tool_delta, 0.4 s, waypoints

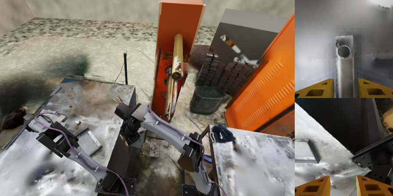R -99 670 281, -33 93 -14, 65 12 -75, 23. L -563 824 423, 5 91 42, 93 11 -36, 18. Camera 852, 1 76 65, 100 -2 0

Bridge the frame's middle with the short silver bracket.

R500500500500500500501 L520558432496496519482
